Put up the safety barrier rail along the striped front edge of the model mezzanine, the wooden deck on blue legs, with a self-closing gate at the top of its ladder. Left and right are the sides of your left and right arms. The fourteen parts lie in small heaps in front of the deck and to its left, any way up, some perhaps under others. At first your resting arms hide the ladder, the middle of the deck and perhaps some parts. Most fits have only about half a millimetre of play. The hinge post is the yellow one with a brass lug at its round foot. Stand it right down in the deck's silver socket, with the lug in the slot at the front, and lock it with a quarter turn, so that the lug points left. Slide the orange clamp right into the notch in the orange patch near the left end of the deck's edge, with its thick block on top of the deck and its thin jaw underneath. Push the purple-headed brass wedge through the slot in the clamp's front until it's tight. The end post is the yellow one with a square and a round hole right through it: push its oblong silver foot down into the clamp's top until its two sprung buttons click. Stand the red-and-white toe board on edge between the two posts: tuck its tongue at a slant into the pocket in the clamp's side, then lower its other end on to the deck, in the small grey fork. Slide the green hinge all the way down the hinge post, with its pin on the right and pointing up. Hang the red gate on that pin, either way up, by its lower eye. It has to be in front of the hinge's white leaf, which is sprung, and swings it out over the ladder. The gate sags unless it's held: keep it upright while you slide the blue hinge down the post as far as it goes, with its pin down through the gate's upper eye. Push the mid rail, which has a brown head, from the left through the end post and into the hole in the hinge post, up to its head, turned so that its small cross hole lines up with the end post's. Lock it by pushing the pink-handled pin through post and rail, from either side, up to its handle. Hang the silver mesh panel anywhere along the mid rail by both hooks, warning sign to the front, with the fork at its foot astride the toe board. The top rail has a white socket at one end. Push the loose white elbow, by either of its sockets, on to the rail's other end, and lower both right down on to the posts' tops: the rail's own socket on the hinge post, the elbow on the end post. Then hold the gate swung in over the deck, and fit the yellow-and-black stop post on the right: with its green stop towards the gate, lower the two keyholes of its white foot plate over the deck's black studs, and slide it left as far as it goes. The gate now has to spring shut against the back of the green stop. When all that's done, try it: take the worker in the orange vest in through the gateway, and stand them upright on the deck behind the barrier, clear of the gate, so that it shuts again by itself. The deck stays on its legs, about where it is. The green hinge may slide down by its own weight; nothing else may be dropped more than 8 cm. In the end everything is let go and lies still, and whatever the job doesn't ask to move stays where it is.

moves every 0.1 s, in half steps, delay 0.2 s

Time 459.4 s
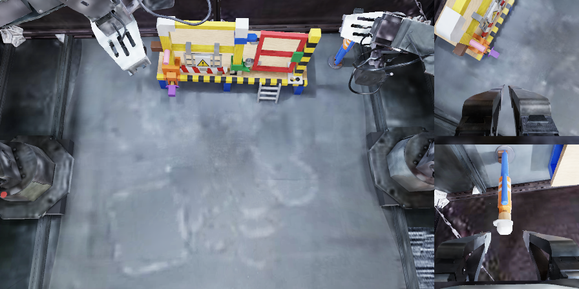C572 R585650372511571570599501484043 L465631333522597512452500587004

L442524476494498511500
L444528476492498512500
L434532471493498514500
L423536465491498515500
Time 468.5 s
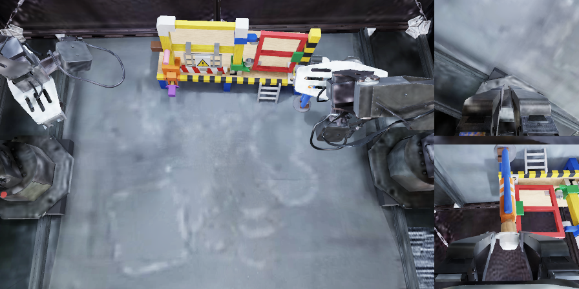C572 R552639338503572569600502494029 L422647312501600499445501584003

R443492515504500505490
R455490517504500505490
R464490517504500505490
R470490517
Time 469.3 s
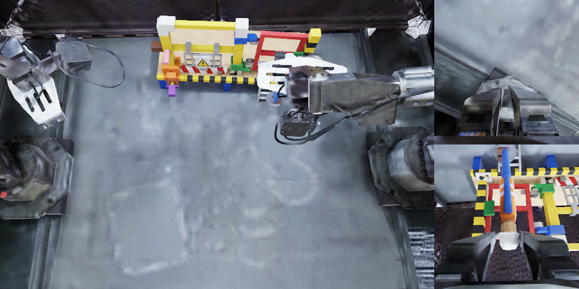C572 R538641341502571570600502495029 L422647312501600499445501584003

R494484522
R495484519
R493484514
R492484508
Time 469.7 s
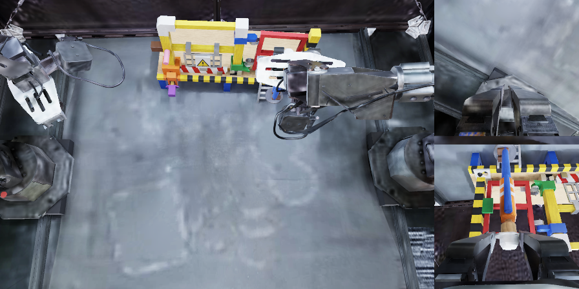C572 R538641344502571570600502495029 L422647312501600499445501584003

R492484506
R493484503
R493482505
R493482505
R494486502
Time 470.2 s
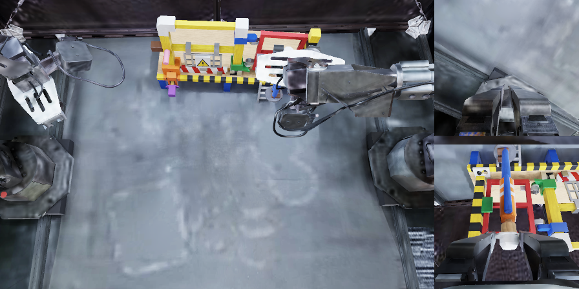C572 R538640345502571570600502495029 L422647312501600499445501584003

R498492501
R500496500
R500496500
hold
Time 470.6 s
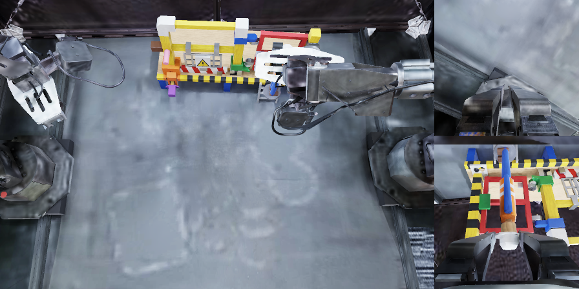C572 R537639345501571571600504495029 L422647312501600499445501584003

R500496500
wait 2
R501496519
R502496540
R504496557
R504496561503500501490
R502498558
R500502556
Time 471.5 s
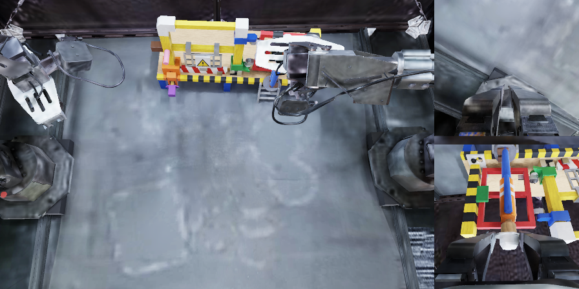C572 R537638352501570571600504495029 L422647312501600499445501584003

R501506560
R504508561
R506508560
R507508558
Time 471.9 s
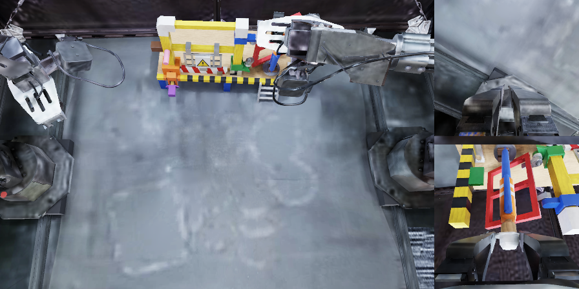C572 R538637362500570572600505495029 L422647312501600499445501584003

R512508556
R516510554
R524510548
R534508544
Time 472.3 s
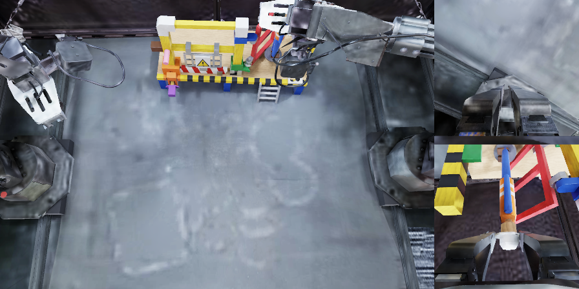C572 R540637372500569572600505495029 L422647312501600499445501584003

R526508526
R529508518
R530508514
R531508513
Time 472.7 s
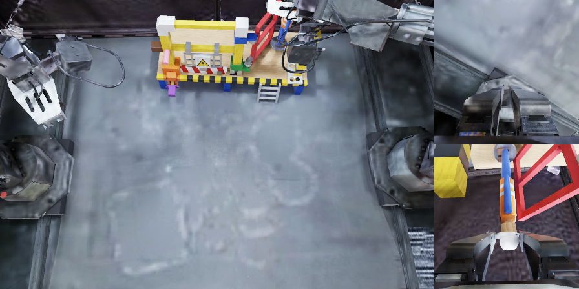C572 R544637379500569572600505495029 L422647312501600499445501584003

R525506509
R522508506
R520510502
R520510502
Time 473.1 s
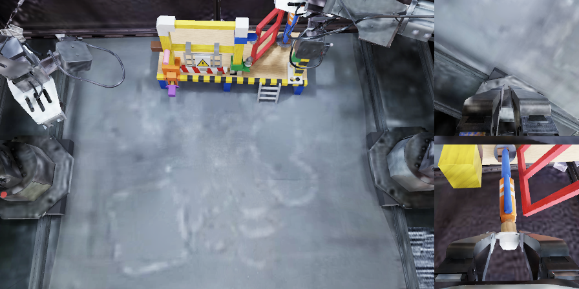C572 R548637381500569572600505495029 L422647312501600499445501584003

R521510504
R521512504
R523512503
R516510502
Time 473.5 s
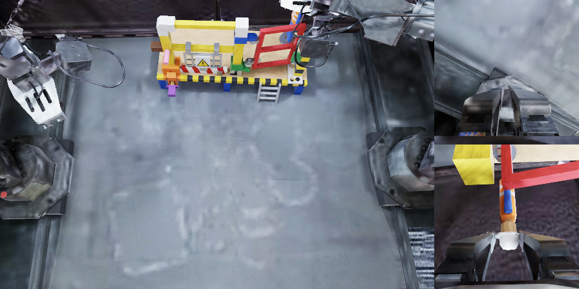C572 R550637382500569572600505495029 L422647312501600499445501584003

R510510498
R507510497
R505510496
R505510496
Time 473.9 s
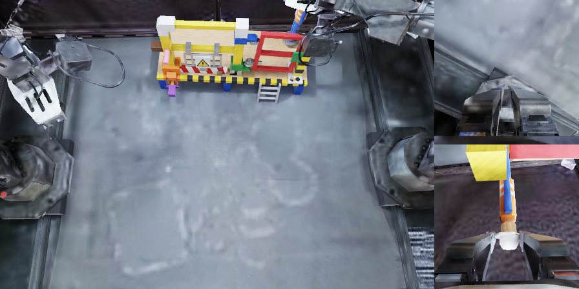C572 R552638383500569572600505495029 L422647312501600499445501584003

R503508497
R504506498
R502504499
hold
hold
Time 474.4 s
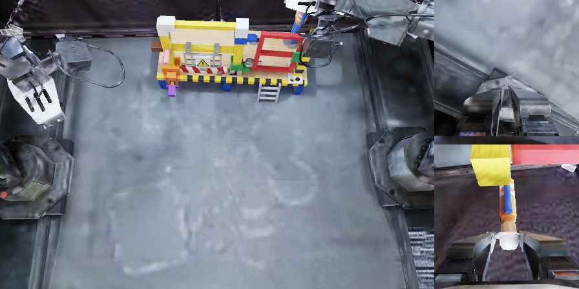C572 R553638383500570572600505495029 L422647312501600499445501584003

hold
R502504499
R502506499
R502508499
R500508500
R501504502
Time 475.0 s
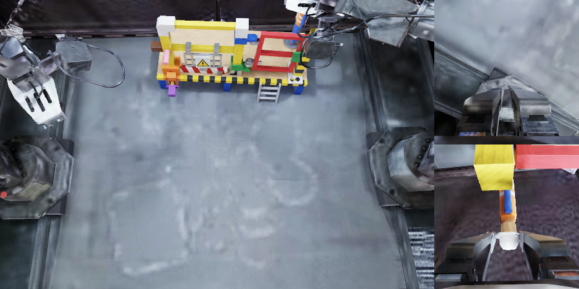C572 R553639382500570571600504496029 L422647312501600499445501584003

hold
hold
hold
R501502502499502503524
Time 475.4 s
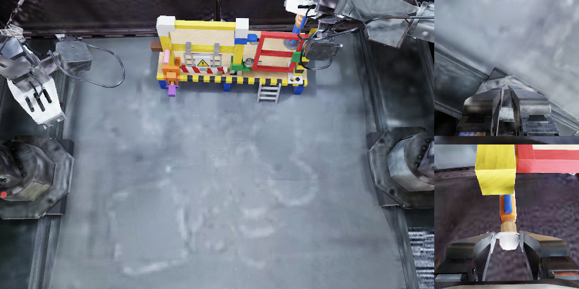C572 R553640382500570571600504496029 L422647312501600499445501584003

R501502502498502501524
R500502500498500501520
R499502498498500501505
R497500499
hold
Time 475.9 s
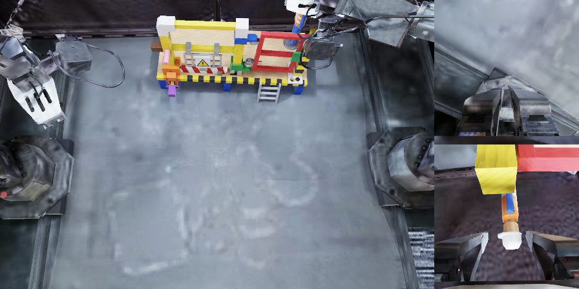C572 R553640383500570571600505495051 L422647312501600499445501584003

hold
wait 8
R497484488
R496466476503500501500
R504464457499502503500
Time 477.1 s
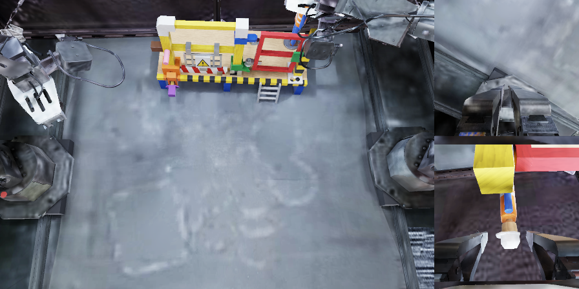C572 R553640383500571571600505495052 L422647312501600499445501584003

R508468447498504505500
R526482437491512510500
R541496431485520515500
R540506440486518512500
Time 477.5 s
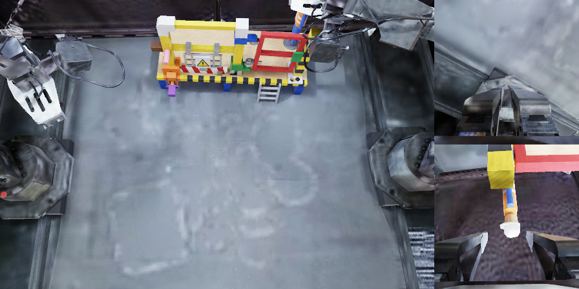C572 R554634376500571570600507493052 L422647312501600499445501584003

R544514440486520512500
R549520434482522514500
R544518438483520511500
R545522436482520510500
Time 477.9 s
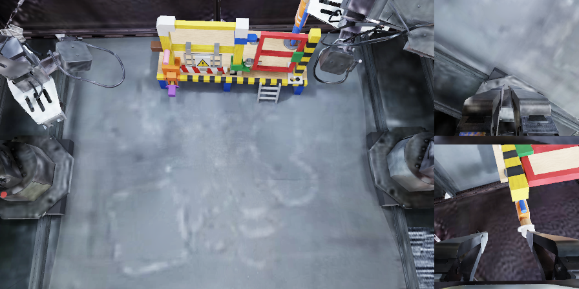C572 R561633367501576564597515480052 L422647312501600499445501584003

R550528432480520510500
R545526436480520510500
R545528436480522510500
R545532431478524509500
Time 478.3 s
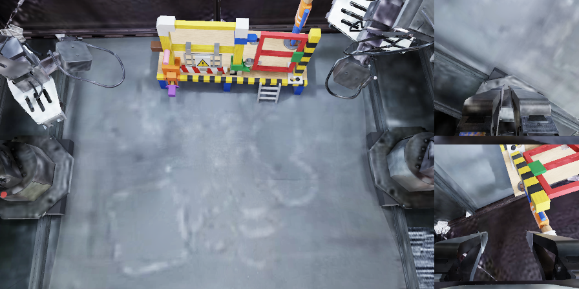C572 R569635356502583556592520467052 L422647312501600499445501584003

R538532441482520508500
R537534439477522507500
R539538432473526509500
R537540426469530509500
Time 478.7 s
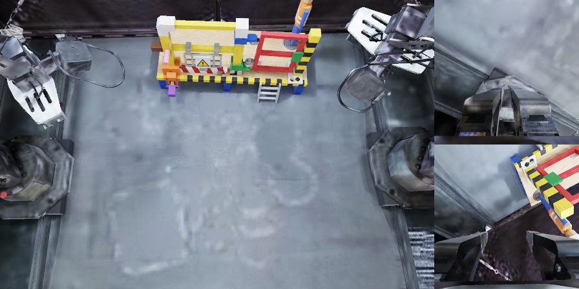C572 R577638346503588547585523453052 L422647312501600499445501584003

R533540428469532509500
R526538433466532508500
R520534438466532508500
R514526460477522503500
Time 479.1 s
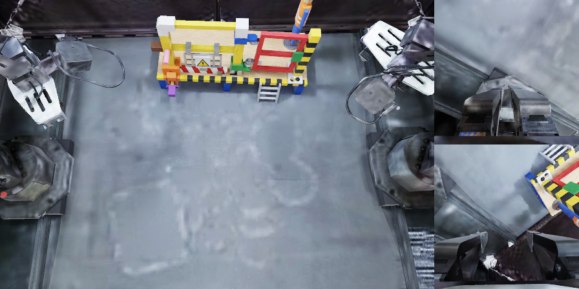C572 R582642335502595532574520436052 L422647312501600499445501584003

R508522462479520502500
R505522461477522501500
R505520461477522501500
R506518474484514498500
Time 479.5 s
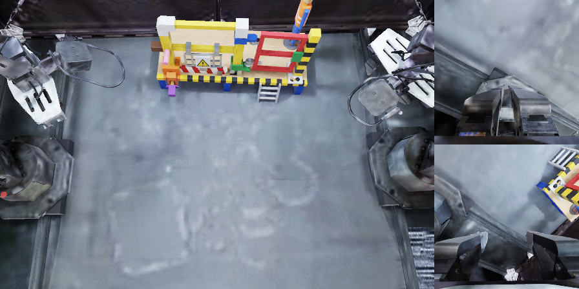C572 R584644328500598519564514424052 L422647312501600499445501584003

R505516476487512499500
R503516477487512499500
R505516476484514498500
R503516475484512498500
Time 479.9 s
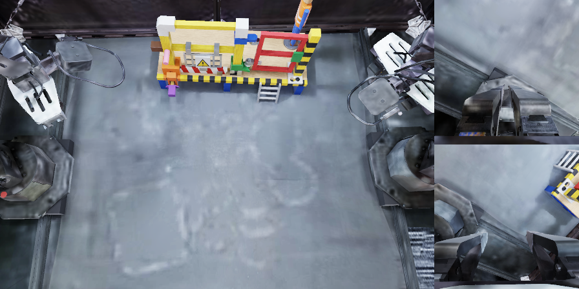C572 R584645324499599511557510418052 L422647312501600499445501584003

R505516476484514498500
R503514475485512500500
R504514483488510498500
R504514488492506497500
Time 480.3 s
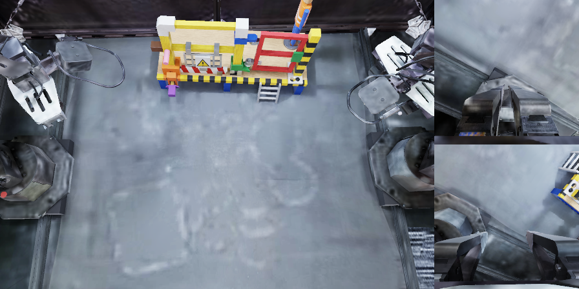C572 R584645321498600505552505415052 L422647312501600499445501584003

R503514492494504496500
R501512493494504496500
R501512493494502496500
R504512494496502495500
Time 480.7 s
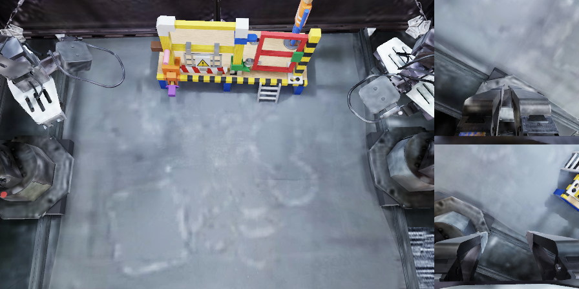C572 R585646320498600503550504413052 L422647312501600499445501584003

R502510495
R501508497
R501504497
R499502498
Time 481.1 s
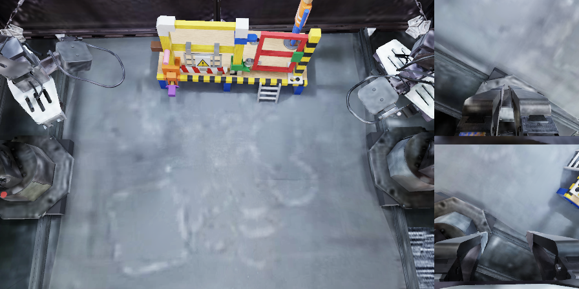C572 R585647319499600502549502413052 L422647312501600499445501584003

hold
hold
hold
hold
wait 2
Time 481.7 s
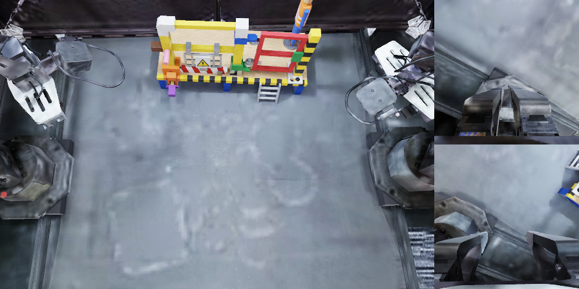C572 R585647319500600501549501413052 L422647312501600499445501584003

hold
hold
hold
hold
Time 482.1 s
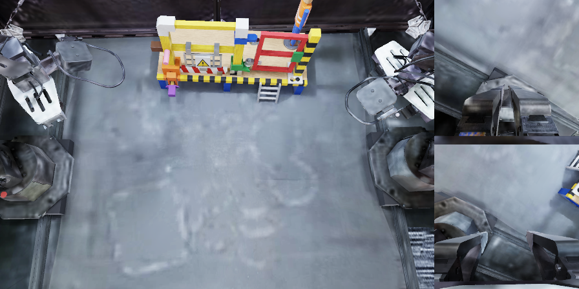C572 R585647319500600501549501413052 L422647312501600499445501584003

hold
hold
hold
hold
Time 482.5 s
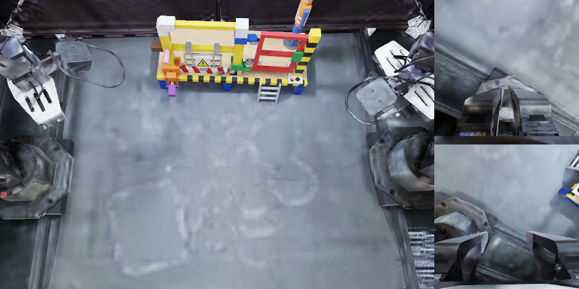C572 R585647319500600501549501413052 L422647312501600499445501584003

hold
hold
hold
hold
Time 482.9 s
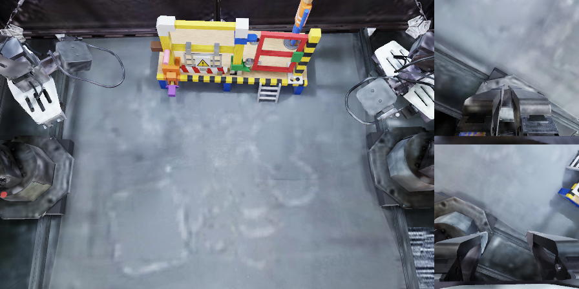C572 R585647319500600501549501413052 L422647312501600499445501584003

done
